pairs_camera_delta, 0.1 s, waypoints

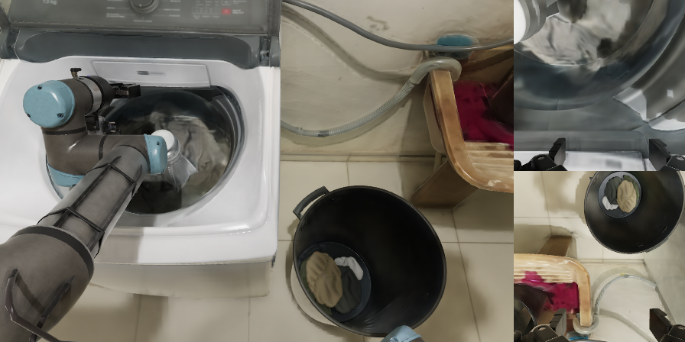R 444 16 536, 2 -7 100, -100 0 2, 88. L -352 -211 909, 2 -32 95, -100 -3 1, 88. Camera 1575, 0 -41 -91

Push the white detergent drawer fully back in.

L: position x=+0 y=+7 z=-6 rotation rx=+0.2 ry=+0.0 rz=+0.0
